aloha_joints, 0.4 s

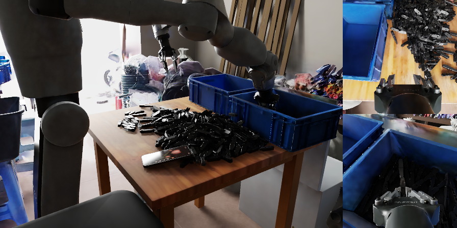R joints 12 61 -81 44 91 -26 -12, 779 -249 66, 57 25 -78, 41 -91 0, 13. L joints -40 -50 105 -63 -57 5 63, 591 227 182, 2 -42 -91, -100 -4 -1, 49. Camera -120 -971 448, 48 81 -34, 86 -51 -1
[-0.694, -0.865, 1.830, -1.105, -1.001, 0.094, 1.106, 0.48, 0.218, 1.066, -1.407, 0.764, 1.592, -0.458, -0.211, 0.13]

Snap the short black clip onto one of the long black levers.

[-0.694, -0.865, 1.830, -1.105, -1.001, 0.094, 1.106, 0.49, 0.217, 1.065, -1.408, 0.766, 1.591, -0.457, -0.212, 0.00]
